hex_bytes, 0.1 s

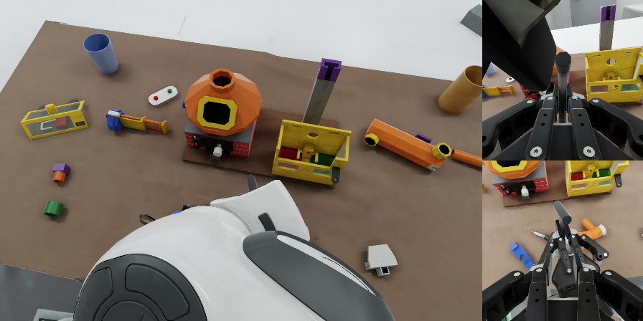R -1 463 134, 13 90 42, 95 2 -32, 31. L 18 550 198, 6 26 96, 98 16 -10, 12. Camera 763, 1 89 46, 100 -1 0

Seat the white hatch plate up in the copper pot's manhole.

801802805800800800A51800800800800800800FFD
